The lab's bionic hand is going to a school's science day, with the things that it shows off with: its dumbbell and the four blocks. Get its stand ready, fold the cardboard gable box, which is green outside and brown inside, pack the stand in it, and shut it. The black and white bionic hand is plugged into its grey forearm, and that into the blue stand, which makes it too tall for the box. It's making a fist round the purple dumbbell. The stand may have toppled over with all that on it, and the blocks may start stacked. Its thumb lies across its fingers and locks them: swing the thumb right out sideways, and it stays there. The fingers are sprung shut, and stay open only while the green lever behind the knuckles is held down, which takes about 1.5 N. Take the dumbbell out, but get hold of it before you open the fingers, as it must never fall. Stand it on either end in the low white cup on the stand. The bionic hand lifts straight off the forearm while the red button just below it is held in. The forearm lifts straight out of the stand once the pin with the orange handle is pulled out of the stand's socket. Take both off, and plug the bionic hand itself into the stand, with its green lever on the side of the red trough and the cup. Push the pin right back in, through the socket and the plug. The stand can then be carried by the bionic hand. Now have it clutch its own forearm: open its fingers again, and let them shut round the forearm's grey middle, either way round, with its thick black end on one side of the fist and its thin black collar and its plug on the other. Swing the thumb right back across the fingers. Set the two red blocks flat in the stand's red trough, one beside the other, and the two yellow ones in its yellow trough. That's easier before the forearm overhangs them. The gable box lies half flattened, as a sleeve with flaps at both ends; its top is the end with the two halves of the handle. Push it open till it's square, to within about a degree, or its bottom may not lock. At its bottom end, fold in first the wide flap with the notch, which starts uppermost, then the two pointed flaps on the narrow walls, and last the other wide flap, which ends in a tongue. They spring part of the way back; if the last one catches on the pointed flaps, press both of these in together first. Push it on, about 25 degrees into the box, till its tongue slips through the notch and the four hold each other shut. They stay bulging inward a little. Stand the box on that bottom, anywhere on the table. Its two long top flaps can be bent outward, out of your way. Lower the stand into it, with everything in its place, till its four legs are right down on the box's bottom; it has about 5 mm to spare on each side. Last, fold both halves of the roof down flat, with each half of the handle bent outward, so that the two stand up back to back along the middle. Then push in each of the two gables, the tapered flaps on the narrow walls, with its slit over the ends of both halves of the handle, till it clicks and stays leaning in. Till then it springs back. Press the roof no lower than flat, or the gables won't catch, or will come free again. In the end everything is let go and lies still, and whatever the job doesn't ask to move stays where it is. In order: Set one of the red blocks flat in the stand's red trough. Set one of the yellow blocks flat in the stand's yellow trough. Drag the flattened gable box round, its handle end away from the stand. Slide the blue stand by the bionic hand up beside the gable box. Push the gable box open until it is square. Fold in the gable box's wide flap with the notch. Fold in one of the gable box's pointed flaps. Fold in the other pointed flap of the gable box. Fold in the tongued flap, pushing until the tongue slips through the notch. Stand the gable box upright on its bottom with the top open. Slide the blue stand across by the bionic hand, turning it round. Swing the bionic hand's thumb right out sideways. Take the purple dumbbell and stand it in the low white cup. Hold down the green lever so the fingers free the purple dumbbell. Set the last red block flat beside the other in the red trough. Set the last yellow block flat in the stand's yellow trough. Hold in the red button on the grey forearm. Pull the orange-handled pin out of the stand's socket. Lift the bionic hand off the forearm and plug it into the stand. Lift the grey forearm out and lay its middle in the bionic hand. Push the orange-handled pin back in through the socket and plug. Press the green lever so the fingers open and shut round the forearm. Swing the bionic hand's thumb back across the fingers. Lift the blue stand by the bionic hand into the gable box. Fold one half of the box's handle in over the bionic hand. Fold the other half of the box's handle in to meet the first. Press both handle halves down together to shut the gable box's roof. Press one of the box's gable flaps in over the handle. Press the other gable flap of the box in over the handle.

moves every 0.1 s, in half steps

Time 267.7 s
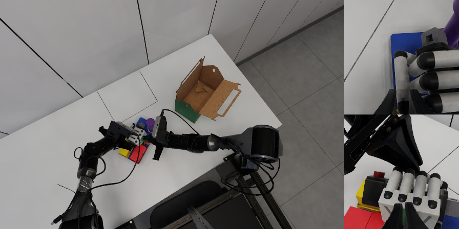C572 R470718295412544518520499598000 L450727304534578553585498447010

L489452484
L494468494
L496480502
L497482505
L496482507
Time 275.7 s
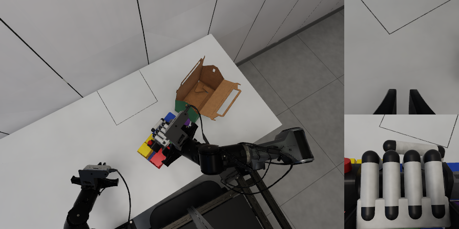C572 R497683289451577541561496579068 L434707267505567574600500494010

R502460504505498512490
R502460504505498512490
R501464505503498511490
R501474503502500508490
R501488503
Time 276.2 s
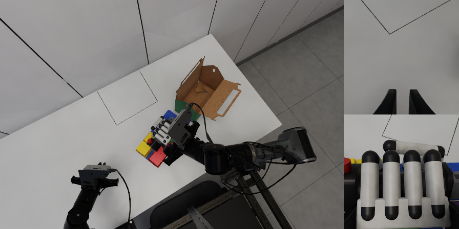C572 R497678289447574542560498580068 L434707267505567574600500494010

hold
hold
hold
R515504518
R530506536 L498500499
R540508550501498498490
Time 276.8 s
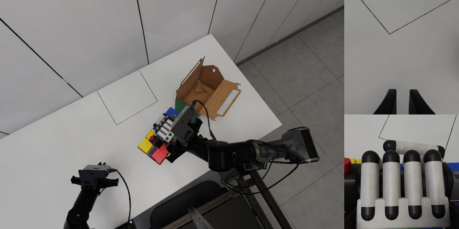C572 R501677293447573543561498579068 L434707267505567574600500494010

R543510553
R539512551
R537512547499496502490
R534510548 L528496512504504500500
R533506550 L555492525508506498500
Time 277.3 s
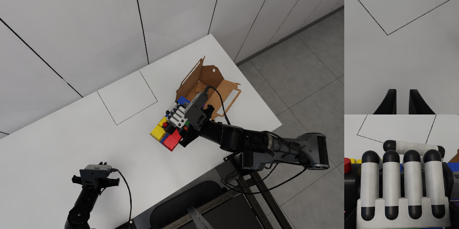C572 R510679304449574544562496579068 L435707267505566575600500493010

R528502547 L568490531511506497500
R529500550500494504490 L568484534513506498500
R528500551500494504490 L568482534517506499500
R526500550500494504490 L565480532517506499500
R525498552499494506490 L566482534517506499500
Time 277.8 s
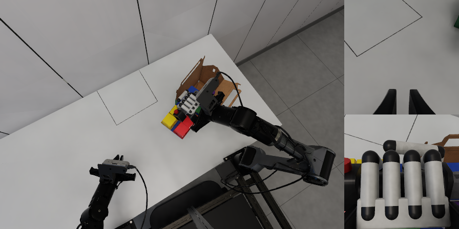C572 R521680318451575544562494578068 L452705275514559580599497485010

R524496554498494508490 L569484536515506498500
R521492552498494511490 L567484535514506499500
R519490555498496511490 L569484536514506499500
R518490560498496511490 L573482538517508499500
R516490559498496511490 L573476538517508499500
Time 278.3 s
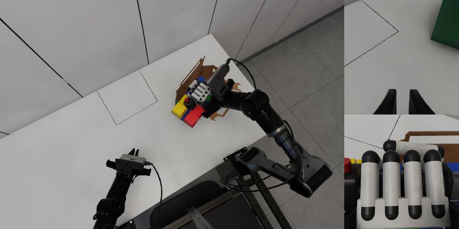C572 R531680330452576544561493579068 L467705281520553582598497478010

R520490561498496511490 L573470541521510496506
R504490540498496511490 L550470530514502499506
R505490543498496511490 L552468533516500500500
R507490544497496512490 L554468534516500500500
R506494548496498511490 L565470539517502499500
